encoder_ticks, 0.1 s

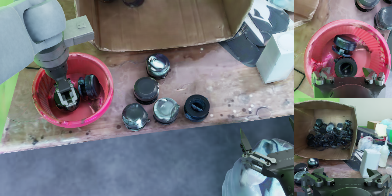R joints -98 81 34 127 9 -14 -5, 421 -219 151, 95 12 -28, 13 -99 0, 103. L joints -37 -65 101 -64 -56 41 47, 574 201 48, -2 1 -100, -95 -33 2, 81. Camera 117 51 967, 42 -4 -90, -9 -100 0
938,2965,2441,3494,2148,1890,1993,103,1631,1310,3202,1318,1412,2516,2582,81

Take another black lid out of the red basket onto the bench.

938,2965,2441,3494,2148,1890,1993,103,1650,1308,3200,1328,1406,2516,2564,82
